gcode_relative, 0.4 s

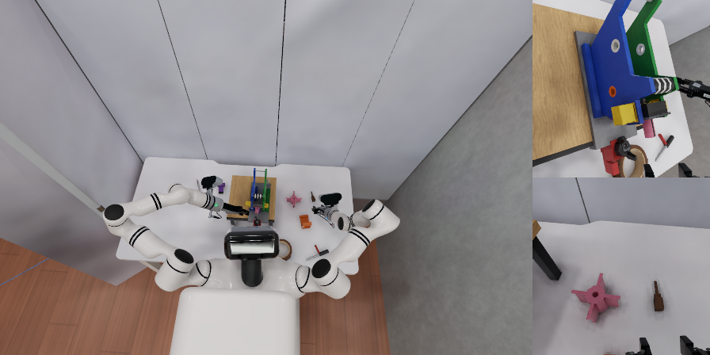R 409 -282 118, 54 22 -81, 26 -96 -8, 35. L 292 72 287, 10 -66 -74, -17 -75 64, 29. Camera -178 -48 1465, 48 2 -88, 6 -100 0

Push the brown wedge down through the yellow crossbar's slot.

T1 G91 G1 X35.6 Y-9.3 Z-44.4 A-3.5 B-2.6 C-1.6 S35.6
T2 G91 G1 X-15.9 Y-2.2 Z13.9 A3.0 B-5.4 C-3.0 S29.3
